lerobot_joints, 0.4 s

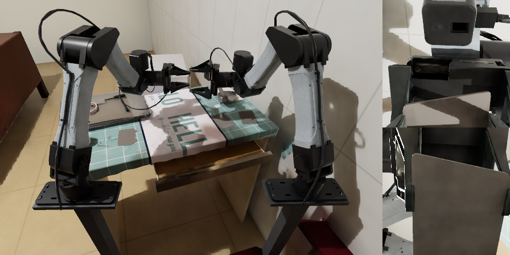R joints 19 120 59 60 -71 90, 372 -9 174, -1 100 -1, -1 -1 -100, 81. L joints -17 124 66 55 71 -91, 405 14 164, 2 -100 -2, 7 -2 100, 44. Camera -353 16 521, 79 -2 -62, -2 -100 1
{"right_j1.pos": 19.4, "right_j2.pos": 119.9, "right_j3.pos": 58.9, "right_j4.pos": 60.3, "right_j5.pos": -71.4, "right_j6.pos": 90.2, "right_grip.pos": 82, "left_j1.pos": -17.3, "left_j2.pos": 124.2, "left_j3.pos": 65.8, "left_j4.pos": 54.9, "left_j5.pos": 71.5, "left_j6.pos": -90.6, "left_grip.pos": 45}

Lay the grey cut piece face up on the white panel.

{"right_j1.pos": 19.7, "right_j2.pos": 120.5, "right_j3.pos": 59.7, "right_j4.pos": 60.0, "right_j5.pos": -69.9, "right_j6.pos": 90.2, "right_grip.pos": 82, "left_j1.pos": -17.3, "left_j2.pos": 124.5, "left_j3.pos": 66.4, "left_j4.pos": 57.7, "left_j5.pos": 72.1, "left_j6.pos": -90.6, "left_grip.pos": 40}
